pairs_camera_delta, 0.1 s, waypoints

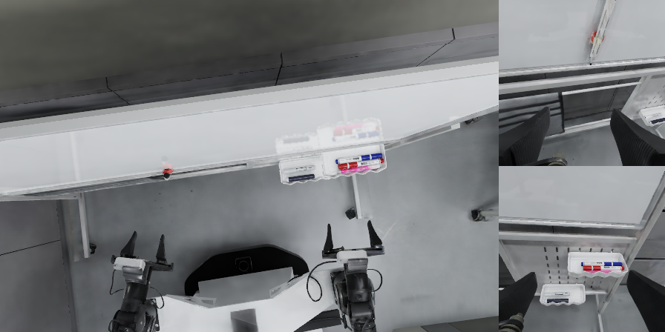R 271 166 1306, -5 -91 41, 99 -9 -9, 100. L -270 194 1293, 13 -87 47, 99 12 -4, 66. Camera 1339, 1 -6 -100

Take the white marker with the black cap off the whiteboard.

L: position x=+16 y=-39 z=-16 rotation rx=+3.4 ry=-1.3 rz=+0.4 grip=-2
